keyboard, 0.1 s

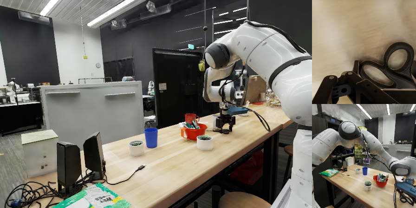R 453 349 1024, 0 100 1, -94 0 -35, 82. Camera 351, -1 13 99, 100 5 0

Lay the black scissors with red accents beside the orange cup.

> x40
